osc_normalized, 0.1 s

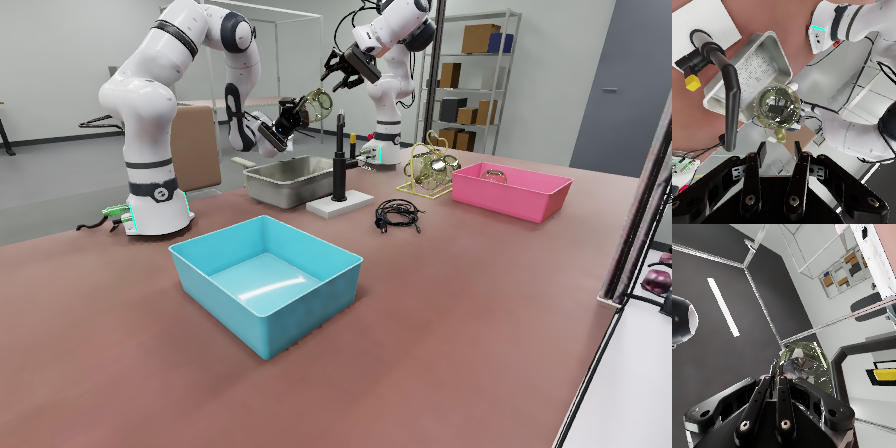R 71 -47 340, 79 -9 61, 59 40 -70, 8. L 129 18 395, -78 -19 -59, -29 -73 62, 46. Camera 990 -823 429, -64 65 -40, 71 70 1

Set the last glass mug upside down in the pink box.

[0.000, 0.000, 0.000, 0.000, 0.000, 0.000, 1.00, -0.026, -0.004, -0.019, 0.003, -0.006, 0.009, -0.06]
